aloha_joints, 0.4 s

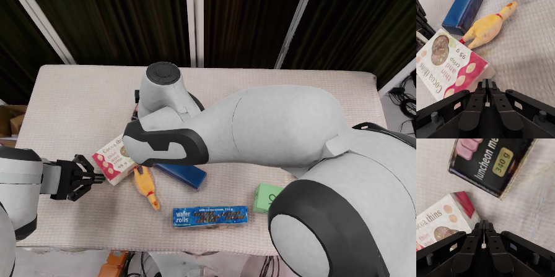R joints 11 39 28 -109 -7 148 -19, 492 169 48, -8 23 -97, 21 -95 -24, 1. L joints -20 15 42 -151 -72 131 140, 372 308 42, 19 -56 -80, -96 8 -28, 1. Camera 180 2 852, 38 -1 -93, 4 -100 2
[-0.357, 0.255, 0.739, -2.643, -1.262, 2.285, 2.445, 0.02, 0.188, 0.673, 0.489, -1.908, -0.123, 2.579, -0.332, 0.02]

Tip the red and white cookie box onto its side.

[-0.352, 0.276, 0.715, -2.629, -1.275, 2.287, 2.439, 0.00, 0.202, 0.674, 0.480, -1.926, -0.126, 2.625, -0.316, 0.00]
